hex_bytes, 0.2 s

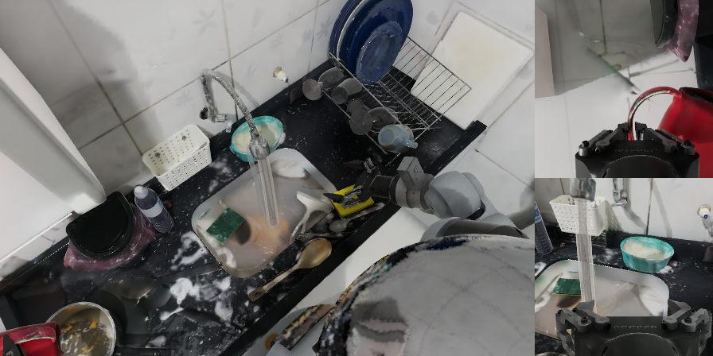R 169 818 423, -67 59 45, 56 1 83, 102. L -473 723 40, -58 0 81, -7 100 -5, 11. Camera 985, 0 89 46, 100 0 0

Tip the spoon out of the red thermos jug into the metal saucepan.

8008008008008008000007E98A37F38537C49B8FFF
